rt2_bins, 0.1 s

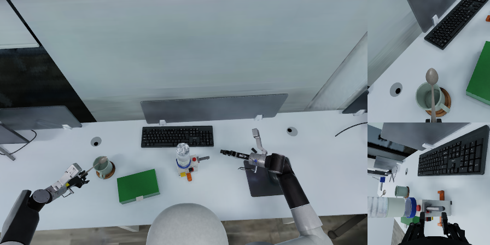R 482 -210 179, 43 80 -42, 11 -51 -85, 29. L 395 483 211, 63 -29 -73, -67 -67 -32, 11. Camera 55 -5 1252, 50 0 -87, -4 -100 -2

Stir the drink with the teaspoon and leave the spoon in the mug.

0 128 128 128 128 128 128 145 138 125 132 131 129 116 255
